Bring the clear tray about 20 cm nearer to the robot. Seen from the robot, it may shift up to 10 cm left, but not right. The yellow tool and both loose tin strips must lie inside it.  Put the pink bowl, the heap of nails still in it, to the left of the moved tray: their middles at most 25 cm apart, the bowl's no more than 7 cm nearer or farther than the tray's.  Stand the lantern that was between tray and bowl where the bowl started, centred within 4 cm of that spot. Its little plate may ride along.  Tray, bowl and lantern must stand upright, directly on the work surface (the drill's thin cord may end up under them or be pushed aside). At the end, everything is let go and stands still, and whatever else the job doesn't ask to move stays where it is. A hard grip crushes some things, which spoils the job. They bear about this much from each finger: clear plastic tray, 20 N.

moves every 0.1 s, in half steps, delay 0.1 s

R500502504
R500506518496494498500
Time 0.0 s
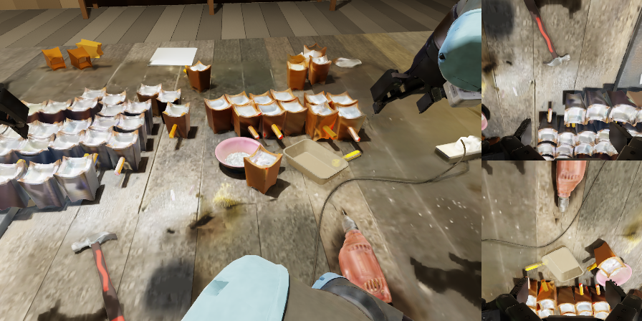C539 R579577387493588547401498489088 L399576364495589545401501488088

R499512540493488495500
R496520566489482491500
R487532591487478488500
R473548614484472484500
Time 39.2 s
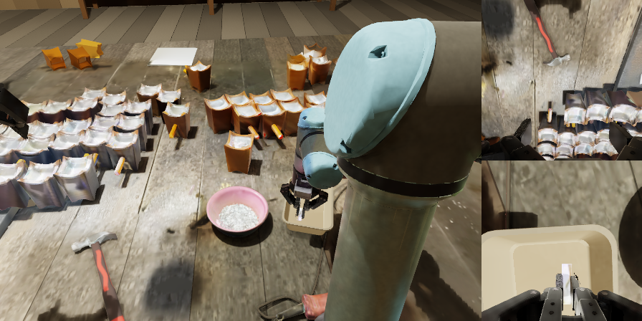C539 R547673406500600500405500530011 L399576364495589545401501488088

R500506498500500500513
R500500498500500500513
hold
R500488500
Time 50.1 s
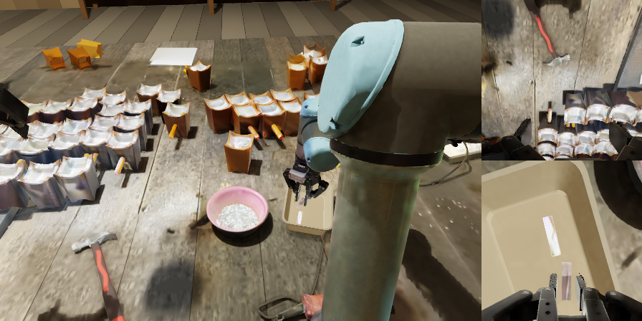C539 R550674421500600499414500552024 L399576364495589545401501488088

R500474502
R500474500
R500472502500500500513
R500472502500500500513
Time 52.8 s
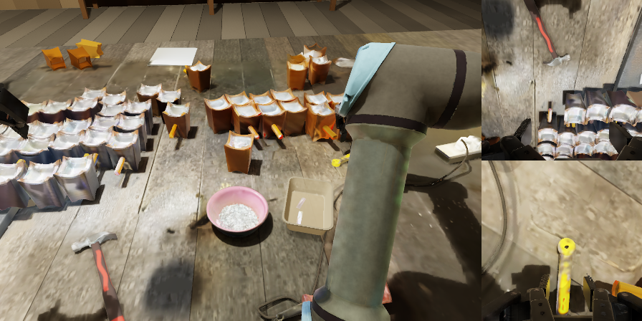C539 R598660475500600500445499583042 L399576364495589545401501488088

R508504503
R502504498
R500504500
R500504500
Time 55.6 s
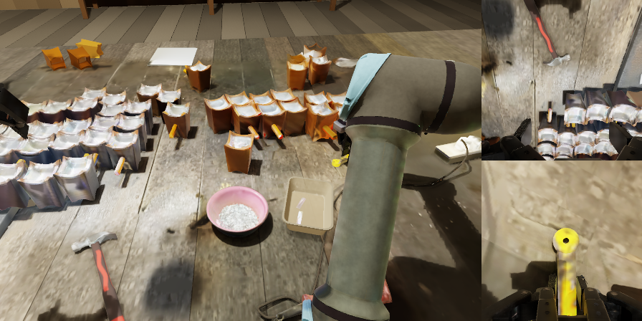C539 R601676476500600500453500588026 L399576364495589545401501488087

R500496498500500500475
R500486500
R500474500
R500466500
R500464500
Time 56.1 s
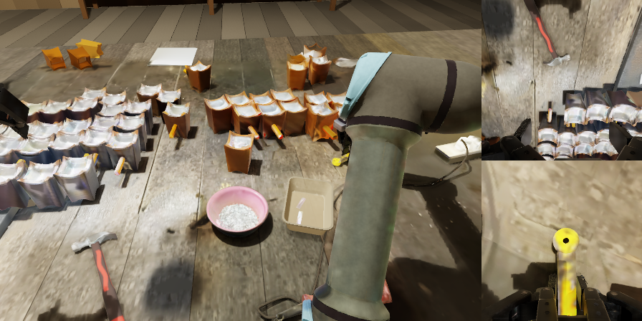C539 R600674475500600500453500588026 L399576364495589545401501488087

R500466502
R500466502
R500466502
R500466500
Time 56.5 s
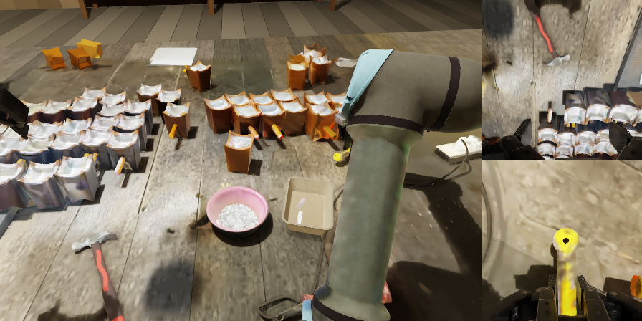C539 R600669475500600500453500588026 L399576364495589545401501488087

R500476502
R500488502
R500494502
hold
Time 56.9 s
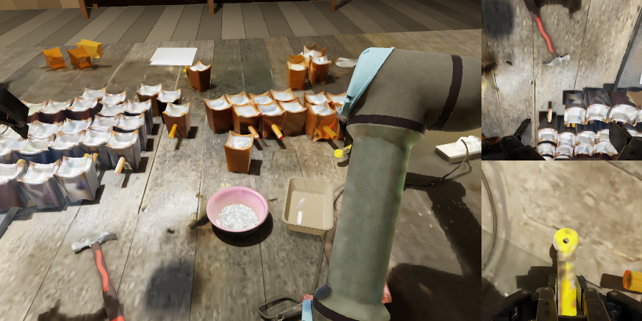C539 R601665476500600500453500588026 L399576364495589545401501488087

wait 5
R493498493500498500490
R475492475500488500490
R446484447500474500490
R421478416500462500490
R402474390500452500490
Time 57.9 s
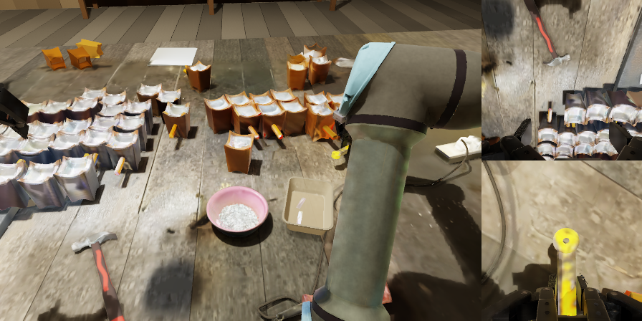C539 R594663470500600500444500583026 L399576364495589545401501488087

R393476367500446500490
R389482350500440500490
R392490338500440500490
R401496333500440500490
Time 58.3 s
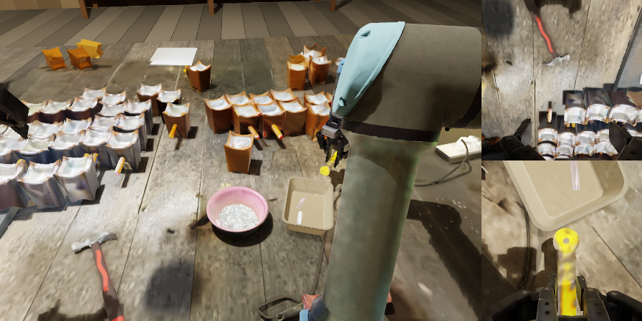C539 R575659445500600500419500559026 L399576364495589545401501488087

R414502341500446500490
R430508359500454500490
R448512391500464500490
R470508430500478500490
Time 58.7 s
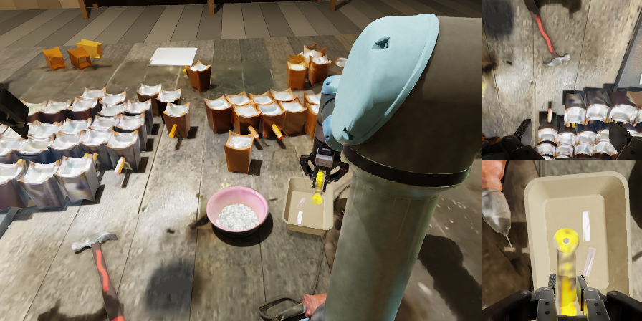C539 R559660415500600500404500527026 L399576364495589545401501488087

R487504470500490500490
R497502492
hold
hold
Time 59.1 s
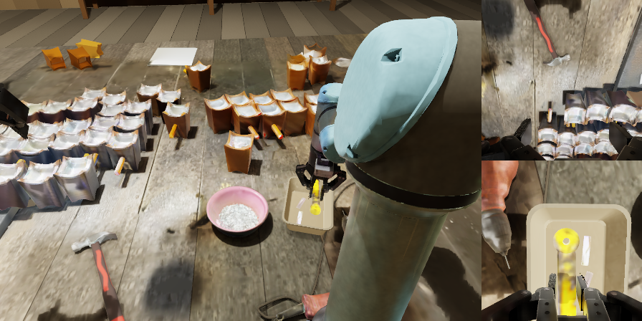C539 R557660411500600500403500523026 L399576364495589545401501488087

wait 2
R500512500
R500522500
R498530500
R498530500
R500528500
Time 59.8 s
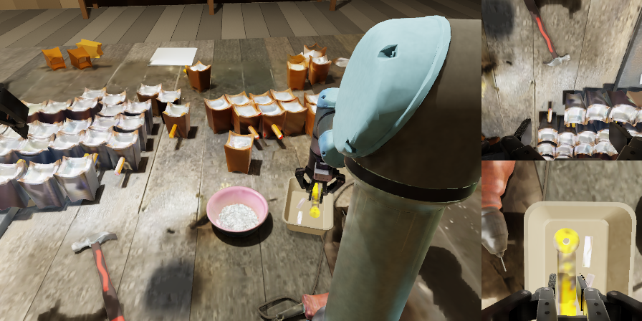C539 R557664411500600500403500523026 L399576364495589545401501488087

R500528500
R500528498
R500530498
R500528498
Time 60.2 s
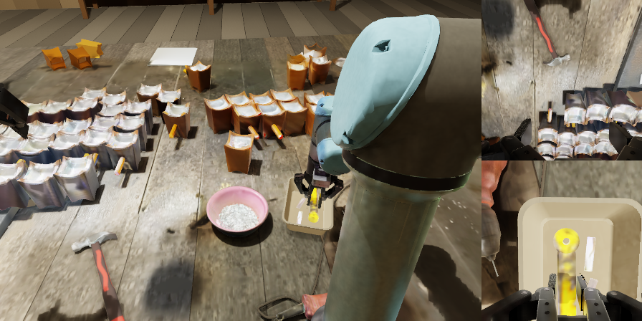C539 R557669411500600500403500523026 L399576364495589545401501488087

R500528500
R500526500
R500524500
R500514500500500500514
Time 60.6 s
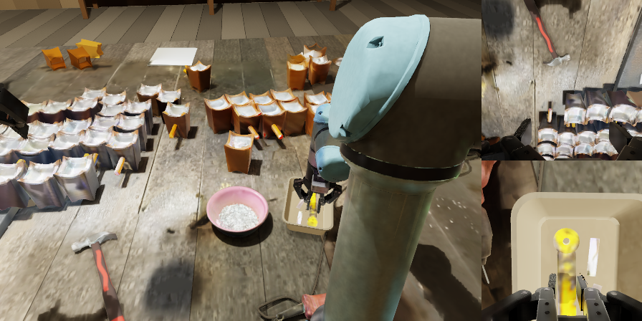C539 R557673411500600500403500523026 L399576364495589545401501488087

R500506500500500500512
R500500500500500500512
R500498498500500500505
R500490498
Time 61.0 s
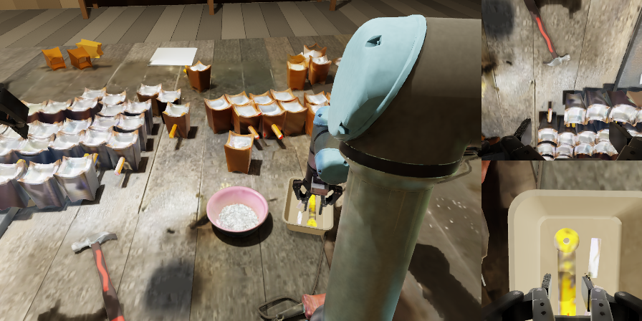C539 R557674411500600500403500523038 L399576364495589545401501488087

R500480498
R502472502
R502470502
R502472502
